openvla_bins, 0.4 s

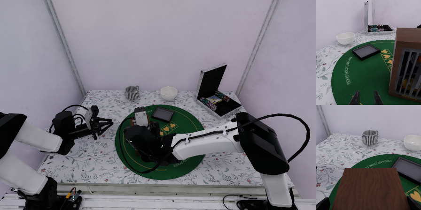R -76 89 647, -26 -39 88, 96 -17 21, 95. L -227 83 707, 85 -24 48, 52 59 -62, 18. Camera 655, 0 -76 -65

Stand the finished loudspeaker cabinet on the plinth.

128 128 128 127 128 128 255 128 128 128 128 129 129 48
